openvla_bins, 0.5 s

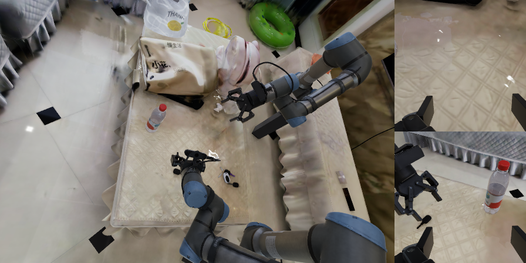R 122 -85 880, -91 40 8, -38 -90 23, 87. L -48 113 932, -13 -31 94, 95 22 21, 87. Camera 957, 38 -38 -84

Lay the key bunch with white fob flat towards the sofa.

128 128 128 128 128 128 255 217 175 163 62 95 50 255
